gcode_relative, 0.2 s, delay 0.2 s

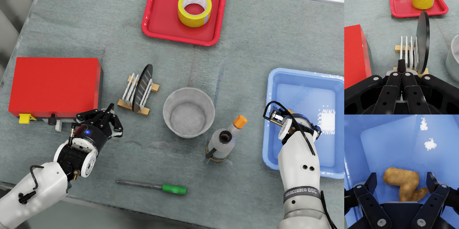R 551 -332 23, 55 -15 -82, -26 -97 0, 80. L 422 182 150, 84 -9 -54, -11 -99 0, 0. Camera 156 -42 1052, 30 6 -95, 21 -98 0

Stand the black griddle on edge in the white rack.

T1 G91 G1 X0.5 Y0.0 Z-0.1 A0.3 B0.0 C0.0 S14.6
T2 G91 G1 X-15.9 Y52.0 Z-0.3 A-0.1 B-2.3 C1.9 S0.0
